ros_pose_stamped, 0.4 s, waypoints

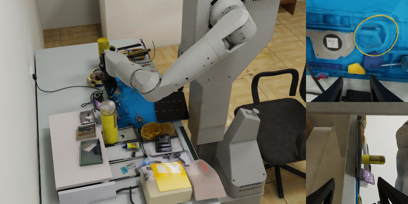R 122 -185 -2, 43 90 0, 0 0 100, 59. L 489 -192 27, 0 0 -100, -9 100 0, 36. Camera 680 1550 1299, -19 -77 -61, -97 24 0
right_pose: {position: {x: 0.1216, y: -0.1849, z: -0.0025}, orientation: {x: 0.156, y: 0.691, z: 0.688, w: 0.157}}
right_gripper: {position: 0.0592}
left_pose: {position: {x: 0.4892, y: -0.1918, z: 0.0274}, orientation: {x: -0.046, y: 0.999, z: -0.002, w: 0.001}}
left_gripper: {position: 0.0358}

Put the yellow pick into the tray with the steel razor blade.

right_pose: {position: {x: 0.1218, y: -0.1850, z: -0.0024}, orientation: {x: 0.155, y: 0.691, z: 0.688, w: 0.157}}
left_pose: {position: {x: 0.4912, y: -0.1947, z: 0.0091}, orientation: {x: -0.046, y: 0.999, z: -0.002, w: 0.001}}
left_gripper: {position: 0.0392}
